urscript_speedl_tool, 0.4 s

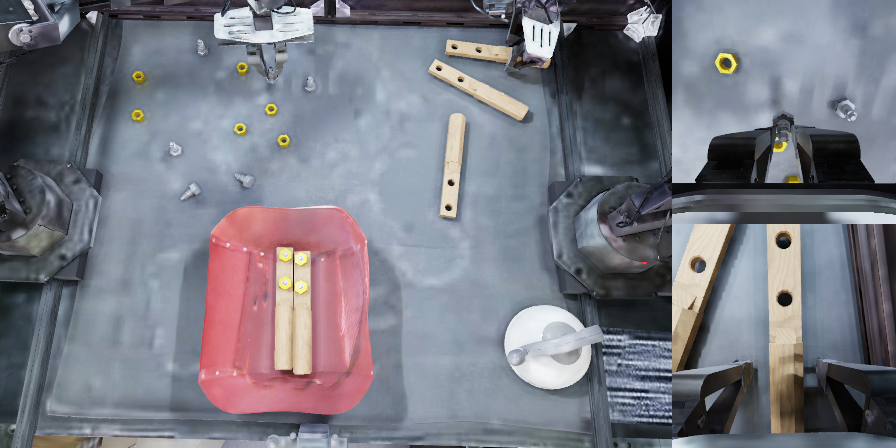R 322 809 587, -25 97 4, 17 1 98, 52. L -109 766 520, -1 100 -2, 100 2 8, 10. Camera 831, 0 95 30, 100 0 0

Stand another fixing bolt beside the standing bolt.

speedl(in_tool([0.000, 0.000, 0.000, 0.00, 0.00, 0.00]), a=5) # right
rq_move(47) # right
speedl(in_tool([0.000, 0.010, 0.078, 0.01, -0.01, -0.01]), a=5) # left
rq_move(255) # left
